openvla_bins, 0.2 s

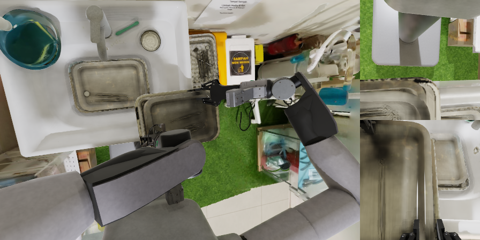R 70 -92 655, -90 0 44, -11 -97 -21, 24. L -87 51 601, -35 -6 93, -93 18 -34, 18. Camera 738, 22 16 -96

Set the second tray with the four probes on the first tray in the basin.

128 128 129 128 128 128 94 128 128 128 128 128 128 0
